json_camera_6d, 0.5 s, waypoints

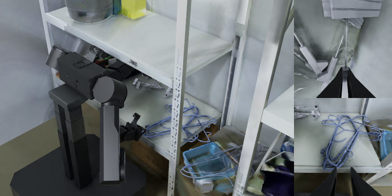R -22 170 1965, 64 -5 77, 72 41 -56, 23. L 53 -143 2470, 40 47 78, 52 -82 23, 7. Camera 1410, 0 -81 -59
{"right": {"position": [-0.022, 0.170, 1.965], "rotation": [0.289, -0.909, -0.300, 0.715, 0.413, -0.564], "gripper": 0.023}, "left": {"position": [0.053, -0.143, 2.470], "rotation": [-0.752, -0.313, 0.580, 0.520, -0.822, 0.230], "gripper": 0.007}}

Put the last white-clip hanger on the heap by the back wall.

{"right": {"position": [-0.022, 0.170, 1.965], "rotation": [0.288, -0.909, -0.300, 0.716, 0.413, -0.563], "gripper": 0.024}, "left": {"position": [0.049, -0.134, 2.474], "rotation": [-0.752, -0.320, 0.576, 0.534, -0.808, 0.249], "gripper": 0.000}}
